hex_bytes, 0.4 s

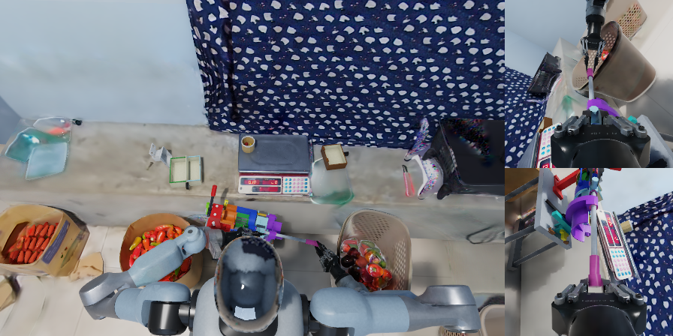R 282 1299 401, -41 30 86, 22 -89 41, 24. L 41 1246 423, 91 37 19, -24 83 -50, 16. Camera 1334, 0 85 52, 100 0 0

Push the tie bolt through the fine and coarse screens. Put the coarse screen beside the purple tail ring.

86D7FF83E800800800FFF800800800800800800FFF
